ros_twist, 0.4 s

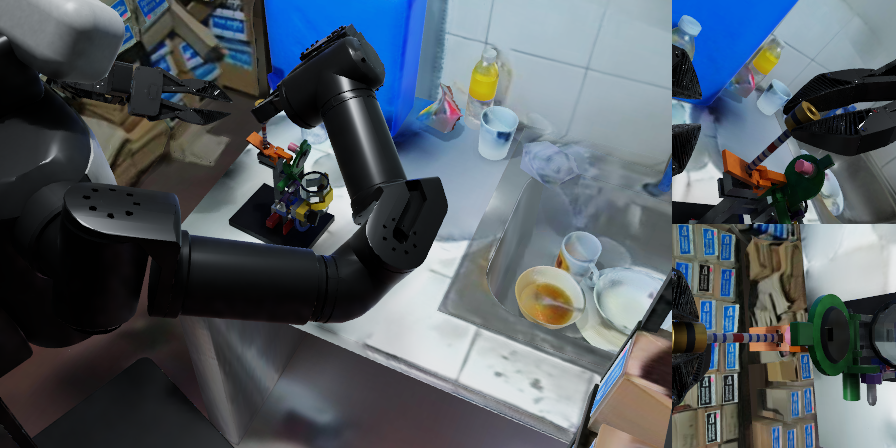R 429 48 278, -15 70 -70, -98 -20 0, 23. L 413 133 242, 77 -53 -35, -61 -45 -65, 17. Camera -143 -708 1068, 46 46 -76, 71 -70 0

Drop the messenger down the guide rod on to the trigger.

right_twist: {linear: {x: -0.001, y: -0.002, z: -0.010}, angular: {x: 0.00, y: 0.00, z: 0.00}}
right_gripper: {position: 0.000}
left_twist: {linear: {x: 0.000, y: 0.000, z: 0.000}, angular: {x: 0.00, y: 0.00, z: 0.00}}
left_gripper: {position: 0.017}
